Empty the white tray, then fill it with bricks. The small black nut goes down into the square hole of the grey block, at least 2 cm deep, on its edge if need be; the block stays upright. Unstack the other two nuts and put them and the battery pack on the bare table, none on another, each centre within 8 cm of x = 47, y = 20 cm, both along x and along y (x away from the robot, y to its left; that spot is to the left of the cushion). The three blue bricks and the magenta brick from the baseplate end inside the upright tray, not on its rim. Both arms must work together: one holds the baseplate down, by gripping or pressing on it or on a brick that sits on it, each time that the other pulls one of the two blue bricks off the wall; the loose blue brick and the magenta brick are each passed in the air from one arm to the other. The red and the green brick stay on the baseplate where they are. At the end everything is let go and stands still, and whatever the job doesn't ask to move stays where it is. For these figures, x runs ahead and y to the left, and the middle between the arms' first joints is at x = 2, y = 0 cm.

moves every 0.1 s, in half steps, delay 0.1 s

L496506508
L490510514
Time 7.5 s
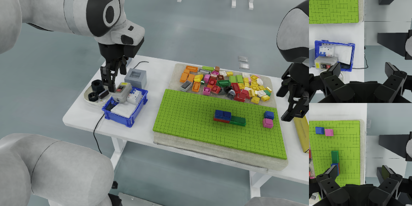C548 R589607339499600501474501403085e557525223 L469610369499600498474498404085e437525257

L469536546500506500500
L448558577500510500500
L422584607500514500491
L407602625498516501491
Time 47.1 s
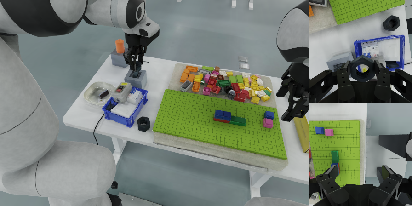C548 R589607339499600501474501403085e557525223 L483630416500600500453500412044e452519311

L600606470500462500490
L561610488500472500490
L524610502501482502490
L505608509501488502490
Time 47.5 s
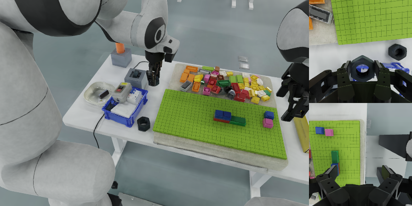C548 R589607339499600501474501403085e557525223 L500644410501600499467500406044e456521317

L499606511501490504490
L499606509501492504490
L499606509501494504490
L501608508501494504490
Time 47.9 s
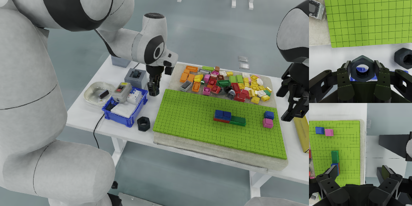C548 R589607339499600501474501403085e557525223 L500659410501600499470499405044e457525326

L503602508503494503490
L505596509503494503490
L505578509503496503490
L503560509501496504490
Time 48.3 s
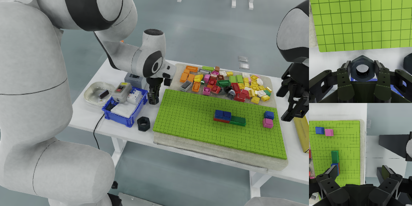C548 R589607339499600501474501403085e557525223 L499673409502600499470499405044e459530335

L504538511501496504490
L503520514504496505490
L503510516504496505490
L503506516504496505490
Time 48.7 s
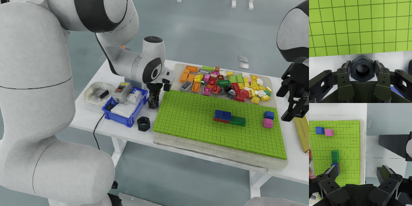C548 R589607339499600501474501403085e557525223 L499678409502600498470499405044e460533339

L505506513503494503490
L503508514503494503490
L504508511501496504523
L503508508501498502523
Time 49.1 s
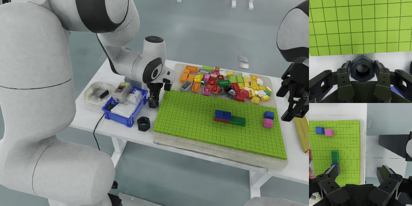C548 R589607339499600501474501403085e557525223 L499678410501600500471500404044e461533339

L502506506501498502523
L501504502500500500516
L498500501500500500507
hold
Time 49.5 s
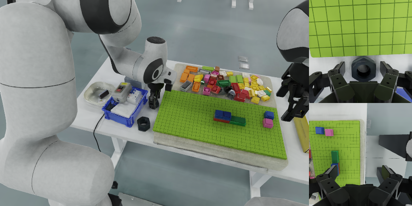C548 R589607339499600501474501403085e557525223 L500679411500600500472500404067e461534340

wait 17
L501500496
L501500496
L501500496
L499500496
hold
hold
hold
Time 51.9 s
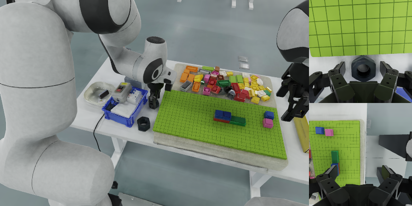C548 R589607339499600501474501403085e557525223 L500679411500600500472500404066e461534339

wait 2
L502492499
L502482499
L500442500
L499406498
L495366498
L492338494498496501500
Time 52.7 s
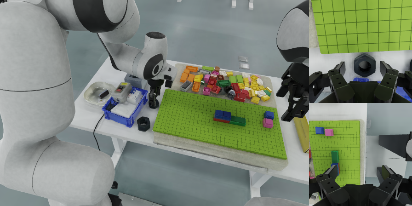C548 R589607339499600501474501403085e557525223 L500672412500600501471501404066e460531335

L460342499498480501500
L428356506498464501500
L383404517497442499467
L348448524497422499467
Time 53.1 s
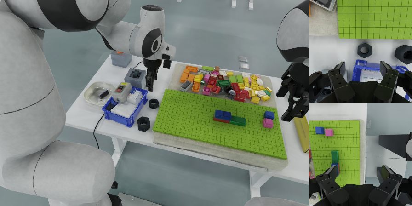C548 R589607339499600501474501403085e557525223 L494649414500600501480501402064e456523322

L328484529496410499471
L324504530496404499480
L329508533495402498489
L336506535497402497500
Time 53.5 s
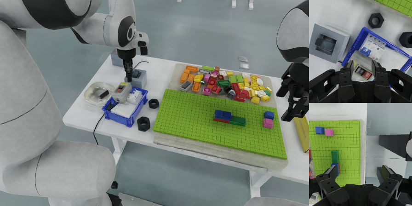C548 R589607339499600501474501403085e557525223 L467644419499600501521502402035e450521317

L346514538497406497500
L352524544497408497500
L392558543497428497500
L426592542497446499500
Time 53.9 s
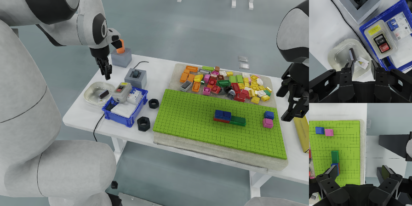C548 R589607339499600501474501403085e557525223 L441645421500600501562501421033e446522319

L469622538497466499500
L496640533497480499500
L506626530497486499500
L508606529498490501500
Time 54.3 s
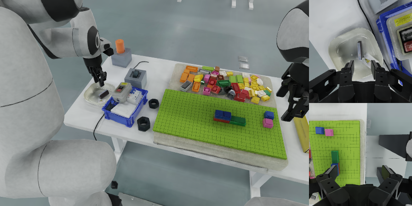C548 R589607339499600501474501403085e557525223 L433660423500600500573500431033e444526329

L508566529500492500500
L508536531500492500500
L508516529502492499500
L507508527502492499500
